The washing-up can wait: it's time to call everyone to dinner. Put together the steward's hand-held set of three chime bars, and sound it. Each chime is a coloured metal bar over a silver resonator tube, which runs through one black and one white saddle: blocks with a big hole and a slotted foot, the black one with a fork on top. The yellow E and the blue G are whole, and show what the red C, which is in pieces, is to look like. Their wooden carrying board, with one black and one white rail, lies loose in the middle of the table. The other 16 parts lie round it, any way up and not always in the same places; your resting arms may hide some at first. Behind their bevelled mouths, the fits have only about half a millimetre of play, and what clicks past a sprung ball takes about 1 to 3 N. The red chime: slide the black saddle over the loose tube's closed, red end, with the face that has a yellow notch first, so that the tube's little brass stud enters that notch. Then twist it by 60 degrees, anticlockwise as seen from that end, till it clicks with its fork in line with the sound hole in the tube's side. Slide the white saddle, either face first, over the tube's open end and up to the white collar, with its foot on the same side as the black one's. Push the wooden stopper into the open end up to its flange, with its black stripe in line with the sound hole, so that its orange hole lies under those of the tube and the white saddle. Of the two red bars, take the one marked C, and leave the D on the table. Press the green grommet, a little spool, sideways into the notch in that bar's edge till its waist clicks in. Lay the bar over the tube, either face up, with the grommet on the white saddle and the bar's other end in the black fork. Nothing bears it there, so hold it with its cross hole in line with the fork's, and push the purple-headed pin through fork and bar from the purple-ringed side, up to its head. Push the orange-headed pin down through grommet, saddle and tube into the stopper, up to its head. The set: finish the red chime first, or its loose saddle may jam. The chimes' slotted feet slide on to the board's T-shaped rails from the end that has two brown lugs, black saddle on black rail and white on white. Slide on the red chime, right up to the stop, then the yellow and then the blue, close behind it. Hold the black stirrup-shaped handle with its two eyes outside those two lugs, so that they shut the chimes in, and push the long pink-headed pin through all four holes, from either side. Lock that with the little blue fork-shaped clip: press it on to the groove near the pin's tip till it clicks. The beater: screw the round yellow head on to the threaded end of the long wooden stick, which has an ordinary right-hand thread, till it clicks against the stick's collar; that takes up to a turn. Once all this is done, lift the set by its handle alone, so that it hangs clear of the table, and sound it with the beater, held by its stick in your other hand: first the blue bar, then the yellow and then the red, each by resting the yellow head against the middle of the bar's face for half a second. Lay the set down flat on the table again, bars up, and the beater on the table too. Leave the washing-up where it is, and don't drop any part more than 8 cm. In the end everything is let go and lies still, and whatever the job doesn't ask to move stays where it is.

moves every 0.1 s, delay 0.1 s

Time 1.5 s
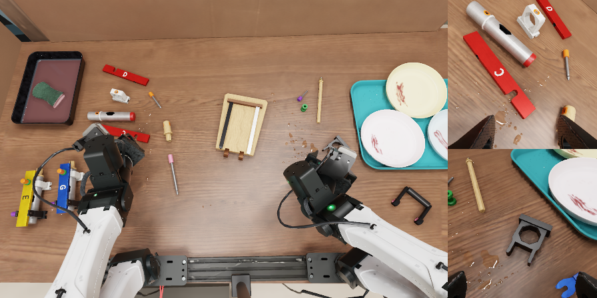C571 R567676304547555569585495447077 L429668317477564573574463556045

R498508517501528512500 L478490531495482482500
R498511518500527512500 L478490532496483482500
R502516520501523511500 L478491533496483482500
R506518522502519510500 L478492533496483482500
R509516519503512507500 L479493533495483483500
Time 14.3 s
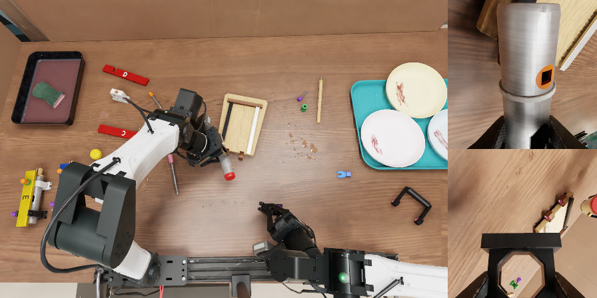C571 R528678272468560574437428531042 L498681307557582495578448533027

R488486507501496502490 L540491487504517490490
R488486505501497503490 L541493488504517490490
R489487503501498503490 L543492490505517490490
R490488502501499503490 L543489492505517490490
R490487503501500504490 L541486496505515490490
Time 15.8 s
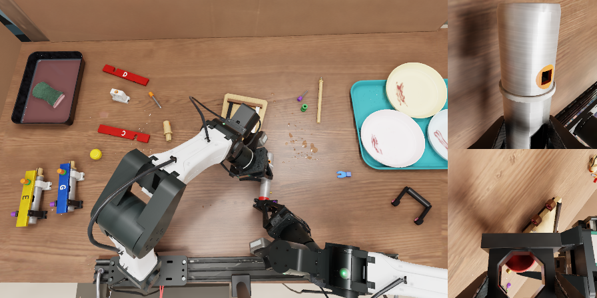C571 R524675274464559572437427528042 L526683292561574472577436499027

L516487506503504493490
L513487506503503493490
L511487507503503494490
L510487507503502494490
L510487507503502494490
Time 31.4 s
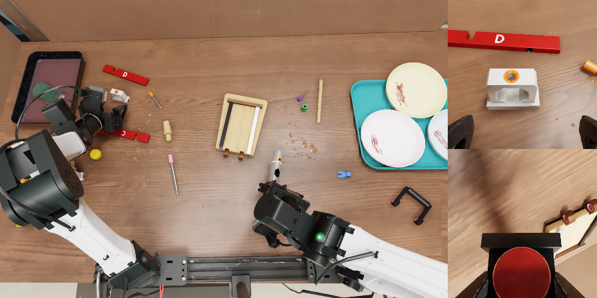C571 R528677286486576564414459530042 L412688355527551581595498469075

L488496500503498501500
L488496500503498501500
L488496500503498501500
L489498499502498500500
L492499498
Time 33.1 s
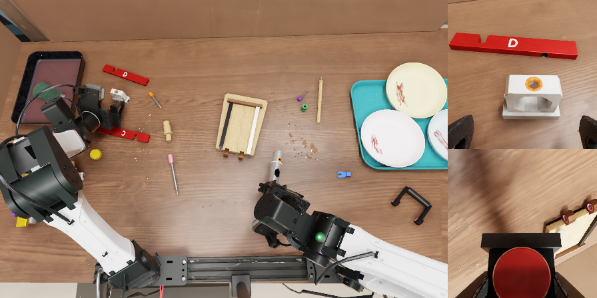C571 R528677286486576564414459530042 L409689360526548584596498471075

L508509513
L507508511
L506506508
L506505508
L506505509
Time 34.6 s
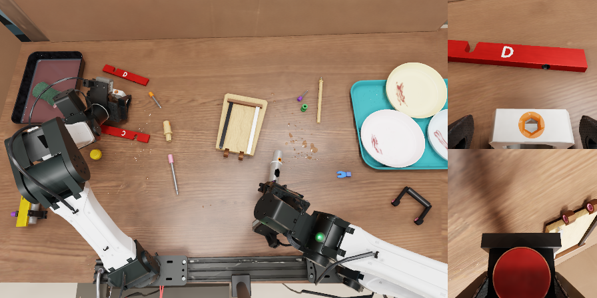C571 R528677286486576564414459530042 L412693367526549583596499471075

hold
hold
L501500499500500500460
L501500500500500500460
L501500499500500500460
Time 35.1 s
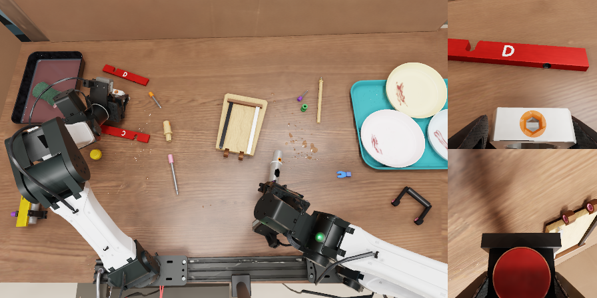C571 R528677286486576564414459530042 L411693367525549583596499471049

L500500499500500500460
L501501499500500500460
L501501499500500500460
L501501498500500500460
L501501498
L501502498
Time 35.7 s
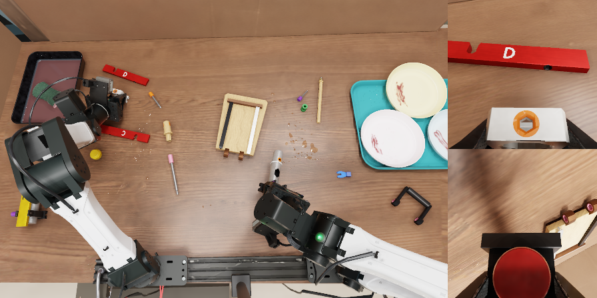C571 R528677286486576564414459530042 L411693367525549584596500471042

R501499501498502502490 L501502498
R501497502497505503490 L501502498
R502495503494510507490 L501502498
R501491504491514510490 L501502498
R497486507489519514490 L501502498
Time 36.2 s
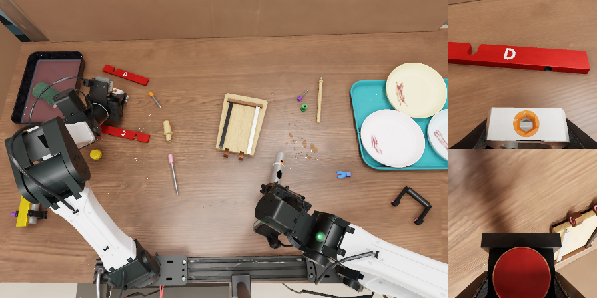C571 R530679285489578562415460535042 L411693367525549584596500471042

R492482509489521517490 L501502498
R492484508488522518490 L501502498
R494487507487523517490
R494489506487523517490
R493489507487524517490
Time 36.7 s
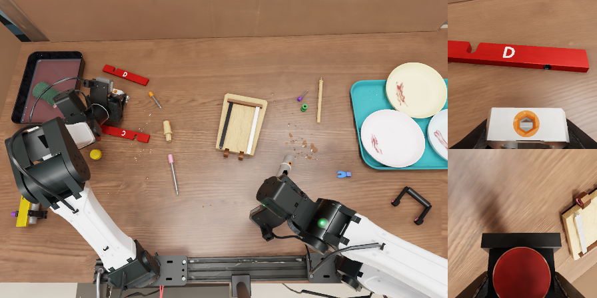C571 R531675286492585553433456560042 L411693367525549584596500471042

R494489507487524516490
R494489507487524515490
R494489506488525515490
R494490506488525515490
R494490507488525515490
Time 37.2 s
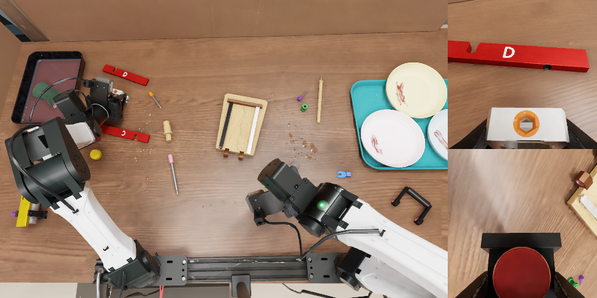C571 R532673288494591542460459582042 L411693367525549584596500471042

R494490507487526515490
R494490506487526514490
R493491506487526514490
R493491506488526513490
R494491507488526513490
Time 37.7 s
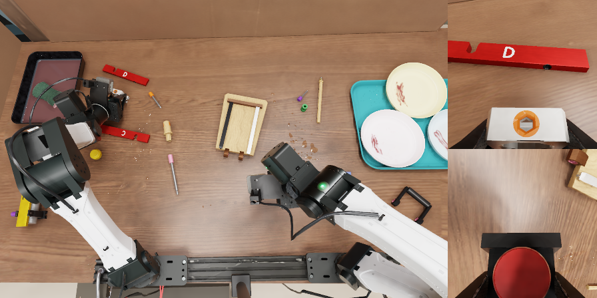C571 R532671289494595531492469595042 L411693367525549584596500471042

R494492507487526513490
R494492507487526512490
R494492506487526512490
R494492506488527512490
R494492506487527511490
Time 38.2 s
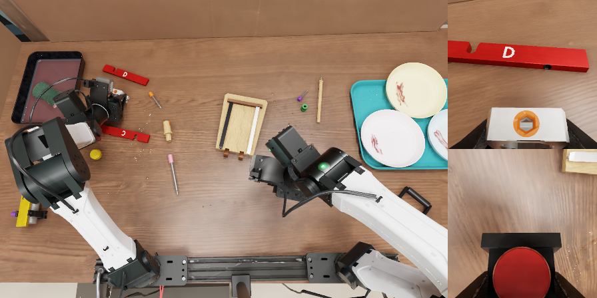C571 R533670290492598520524483596042 L411693367525549584596500471042

R494493506487527511490
R494493507487527511490
R494493506487527510490
R494493506487527510490
R494494507487527510490
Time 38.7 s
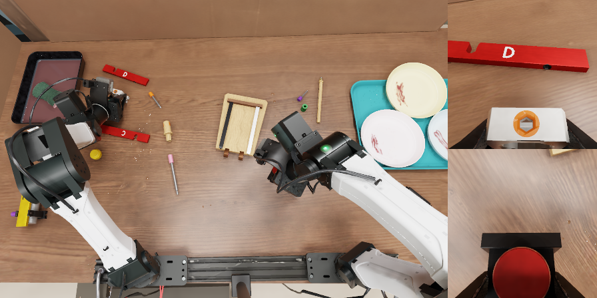C571 R534669291489599508554499584042 L411693367525549584596500471042

R494494507487528509490
R494494507486528509490
R494494507486528509490
R494494507487528509490
R494495507486527508490
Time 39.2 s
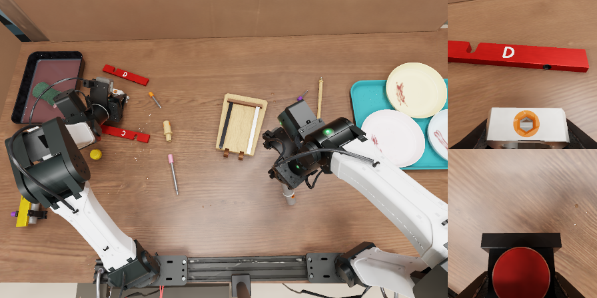C571 R534670292484599498577514562042 L411693367525549584596500471042

R494495506486527508490
R494495507486527508490
R495495507486528508490
R494495508485528507490
R494495507485528507490
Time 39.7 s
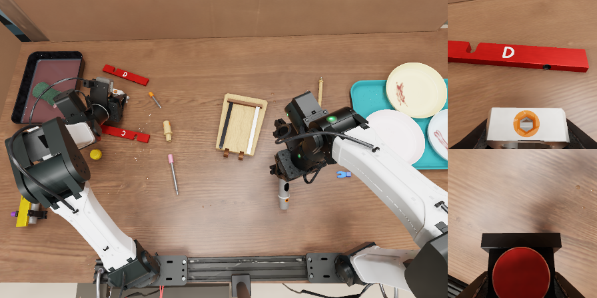C571 R535670293478597489592525532042 L412693367525549584596500471042

R494495507485527507490
R495495507485528507490
R494496508485528507490
R494496508484528507490
R494496508484527507490
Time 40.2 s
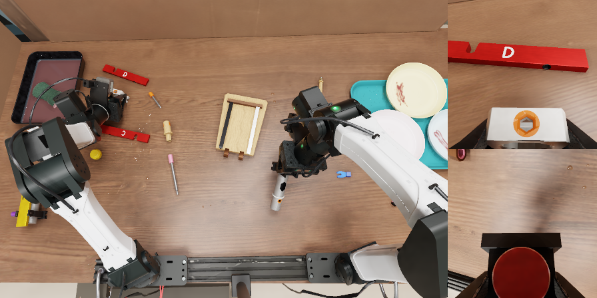C571 R535671294470594482595530497042 L412693367525549584596500471042

R495496508484527506490
R495496508484527506490
R494496509483527506490
R494496509483527506490 L500494500
R495497509483527506490 L500488501
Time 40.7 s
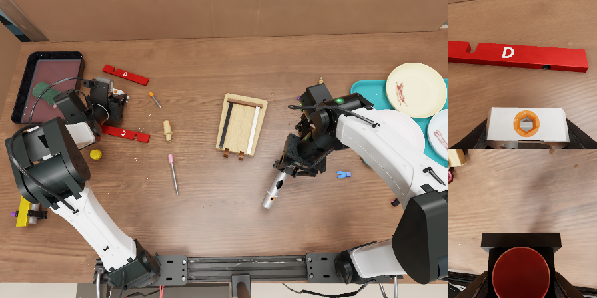C571 R536672296462589476589528464042 L412693367525549584596500471042

R495497509483527506490 L504480498499501500490
R495497509482527506490 L506472497500503501490
R495497509482527506490 L515471492500507501490
R495497510482527507490 L522470490502511502490
R495497510483525507490 L530470488503514503490
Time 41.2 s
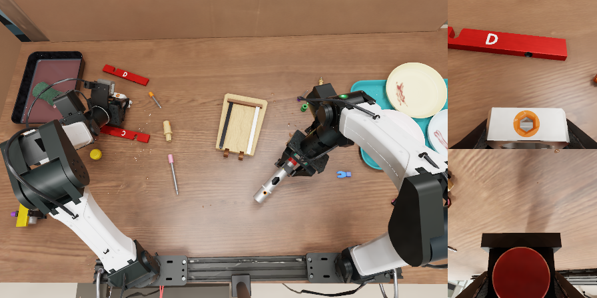C571 R536674297453584473573519434042 L416693361530555578595492469042

R495497509484523506490 L535469488505517503490
R495497508486520506490 L534469489506517504490
R495497508487519506490 L533468490507517504490
R496498509487518506490 L533468490507517504490
R496500508486518506490 L534468490507518503490
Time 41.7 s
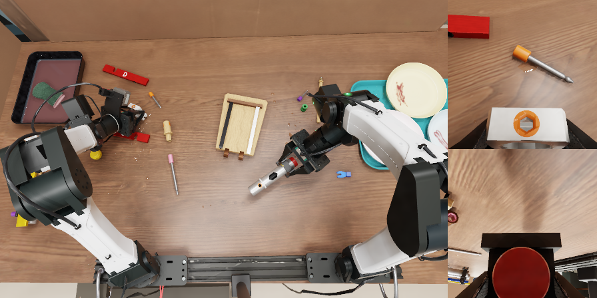C571 R536675298445579472555509417042 L430692350546559566587485453042

R496499508489515506490 L524469497509515504490
R496499508489515506490 L524470496509515503490
R496499508489515506490 L527471493508515503490
R497501507487517506490 L533471489507517502490
R497500506489514505490 L525472496509514503490
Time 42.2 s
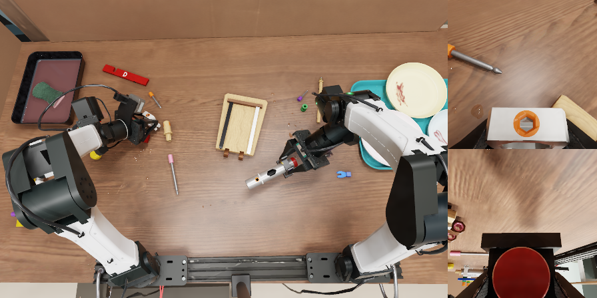C571 R536676299440575472542500409042 L443690341559561553577479439042

R497501505488514505490 L524472496509514502490
R497502504487515506490 L527474493508515502490
R498503505486517506490 L534474489507517501490
R498502503487514506490 L526475496509514501490
R498502502486514506490 L525475496509513501490
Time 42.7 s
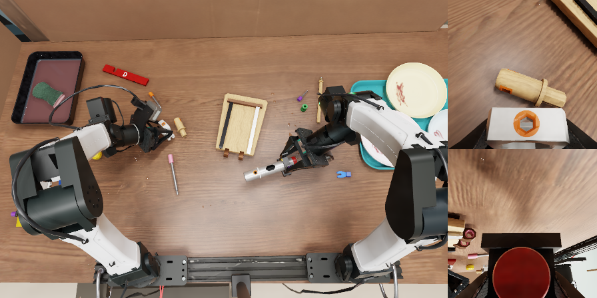C571 R536677301435572474529491405042 L456688332568562539564474428042

R498503502486515506490 L527476493508514501490
R498504503485517506490 L534476488507516500490
R498503502487514506490 L526477495509513500490
R498503502486514506490 L525477495508513499490
R498503502486514507490 L528478492507514499490
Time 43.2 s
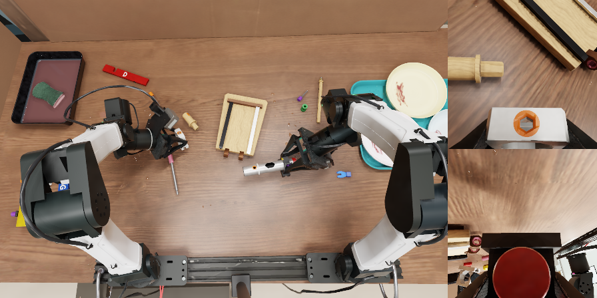C571 R536678301431568475516481403042 L467686324575562524551470419042

R498504502485515507490 L535477489507516498490
R498502502487513506490 L527477496509513499490
R497501502489511506490 L526478495508513498490
R497500502491510506490 L529479492507514498490
R498501502491510506490 L535478489507516497490
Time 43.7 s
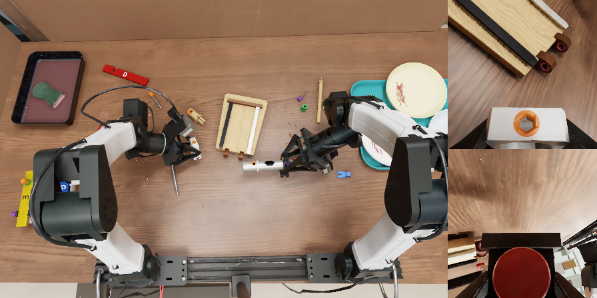C571 R536679302428565476506471404042 L479685315579561508536465414042

R499501501491508506490 L528478497508512497490
R499500501492507505490 L527478498508512496490
R498500501494506505490 L530478495507512496490
R498498501495505505490 L535477493507514496490
R498498501495505505490 L529478499508511496490
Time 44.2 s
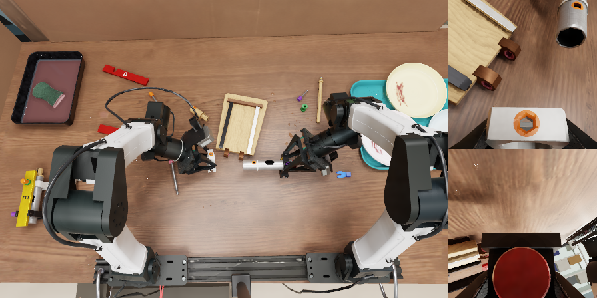C571 R536680302426563476503467405042 L491684305580559490520459411042

R499499501496504505490 L525478505509509496490
R499499500497503503490 L523479509509507495490
L523479510509506495490
L522479512509505495490
L519480514508504496490
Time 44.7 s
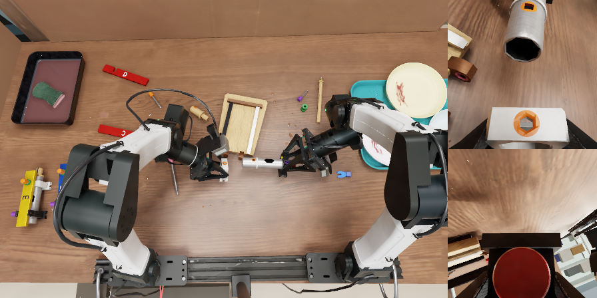C571 R536680302423559477500464407042 L499684298579558480509457410042

L517480515508503496490
L514480518508502496490
L514481519508501496490
L515481520508501496490
L517482519508501496490
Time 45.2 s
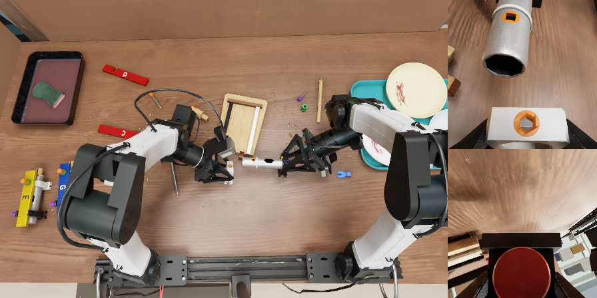C571 R536680302422559477500464407042 L502683296578558476505456410042

L516482520508500496490
L513483521508500496490
L510483520508499496490
L510483521508500495490
L509483520508500496490
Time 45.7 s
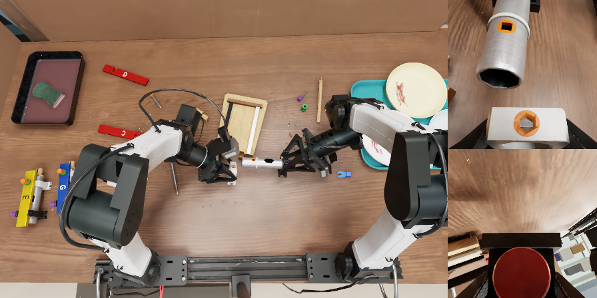C571 R536680302422559477500464407042 L504683296578558476505456410042

L509483519508500496490
L507486516507500496490
L505489510505500497490
L503492506503500498490
L502495504
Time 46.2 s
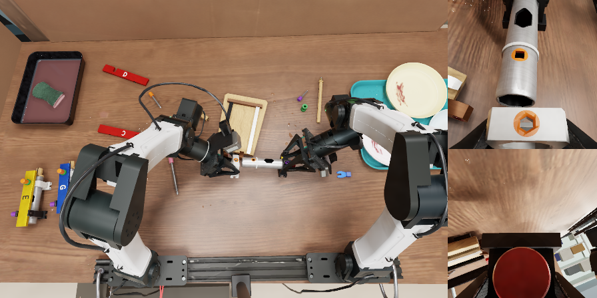C571 R536680302422559477500464407042 L506680300580556479504460408042

L501496502
L500497501
L500497501
hold
hold
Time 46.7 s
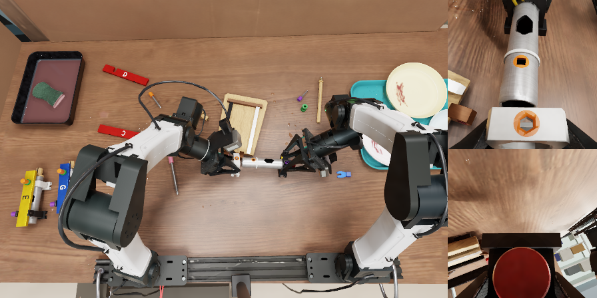C571 R536680302423559477500464407042 L507679301580556480503462408042

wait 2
L499502502501501499490
L499505504502501497490
L499506504501501496490
L500508502501502496490
L500511501500502496490
L499512501499502497490
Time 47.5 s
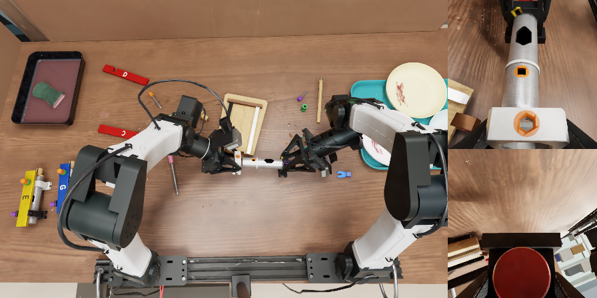C571 R536680302423559477500464407042 L508678302582553481500465406042

L498513500
L497511500
L497511499
L496511499
L496512499
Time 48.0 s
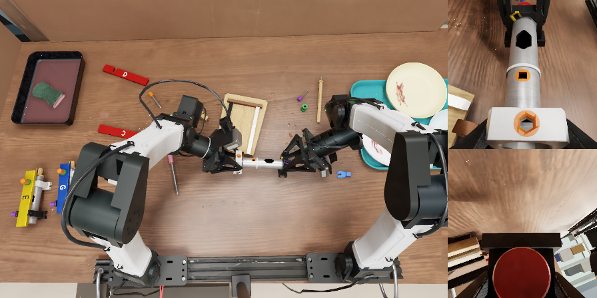C571 R536680302423559477500464407042 L508678303584551480498466406042

L496510499
L497506500
L498502500
hold
hold
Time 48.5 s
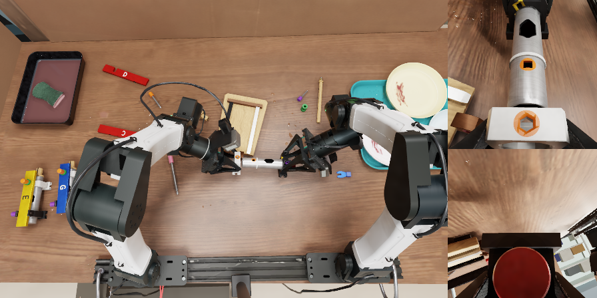C571 R536680302423559477500464407042 L508680303583551479498465406042

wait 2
L503501499
L506501498
L508501496
L506501496
L505502494
L504502493
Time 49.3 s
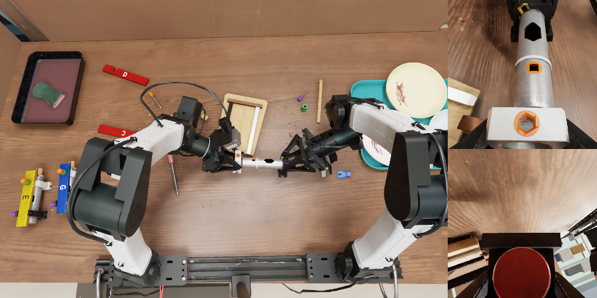C571 R536680302423559477500464407042 L508680304584551481499466406042

L504502493
L504502493
L504502493
L502502493
L501502494
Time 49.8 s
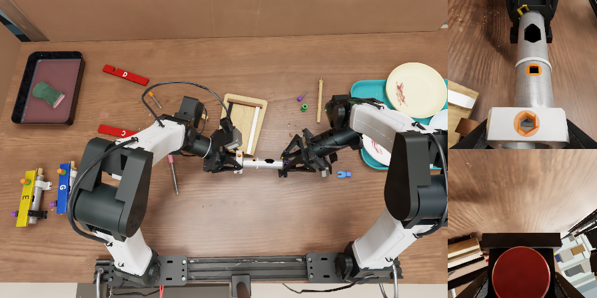C571 R536680302423560477500464407042 L509680304584551480499465406042

L502502495
L503501496
R498499501 L504500498
R498499501 L504500499
R498499501 L507500499
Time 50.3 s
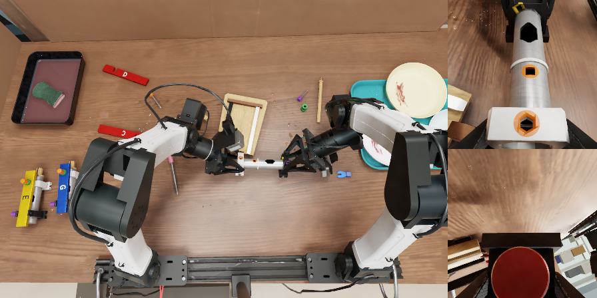C571 R536680302423560477500464407042 L510681302584551479499464407042

R498499501 L509500499
R497498500 L508499498
R495497500 L509498498
R494497500500500503490 L511498498
R494496500500500504490 L512497498
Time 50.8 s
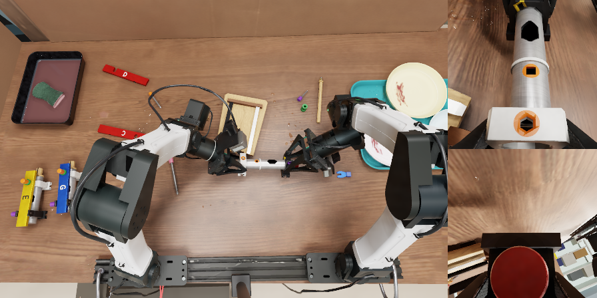C571 R538681302425562477498464407042 L512682302583552480500464407042

R492495500500500505490 L500500500500500500490
R490494500500500505490 L500500500
R490494500500500505490
R490494500500500506490
R490494500500500505490 L496499501
R490494500500500505490 L491499501500499500490
R491494500500500505490 L492499501
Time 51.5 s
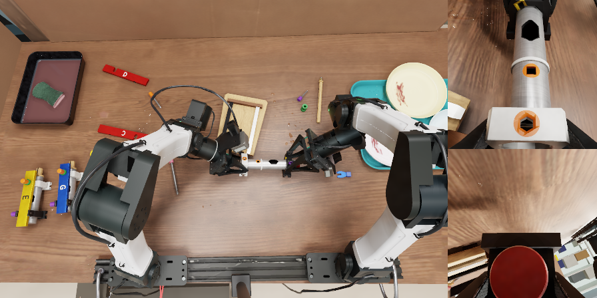C571 R539681302425563478498464407042 L512683302583553480501463407042

R493495500500500505490 L491499501
R495496501500500504490 L490499500
R496497500 L489499500
R498498501 L488500501
L487501501503501501490
